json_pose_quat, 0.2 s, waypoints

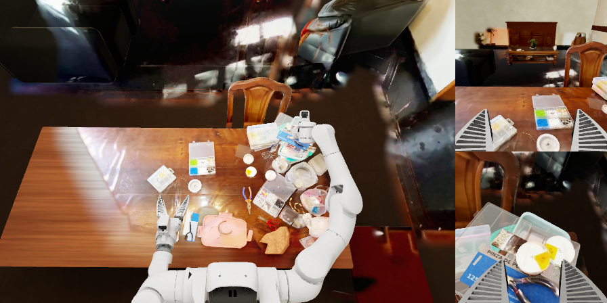R 710 -386 266, 49 -23 -84, -12 -97 19, 79. L 345 256 278, 94 -1 -35, -1 -100 1, 119. Camera 50 21 1415, 42 -1 -91, 0 -100 1
{"right": {"position": [0.710, -0.386, 0.266], "rotation": [0.109, 0.959, -0.032, 0.261], "gripper": 0.079}, "left": {"position": [0.345, 0.256, 0.278], "rotation": [0.008, 0.823, -0.001, 0.568], "gripper": 0.119}}

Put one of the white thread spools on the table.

{"right": {"position": [0.717, -0.388, 0.269], "rotation": [0.110, 0.959, -0.041, 0.258]}}
